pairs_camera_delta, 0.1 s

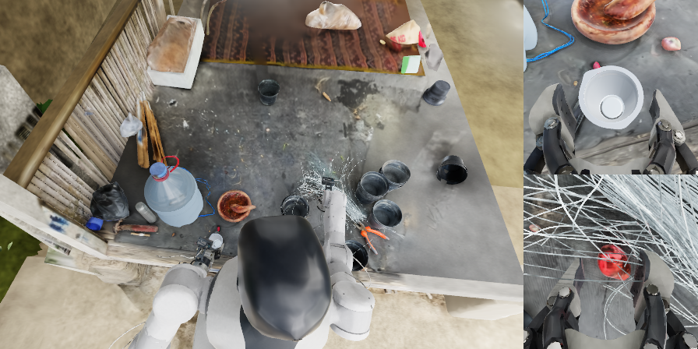R 353 143 1511, 5 8 100, 98 17 -6, 52. L -231 331 1324, 29 -58 76, 95 30 -13, 85. Camera 1415, 2 -47 -88

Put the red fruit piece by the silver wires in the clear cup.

R: position x=+3 y=+4 z=+10 rotation rx=-0.5 ry=+0.1 rz=+0.0 grip=-4 | L: position x=+2 y=-1 z=+12 rotation rx=+0.0 ry=+0.1 rz=+0.0 grip=-1
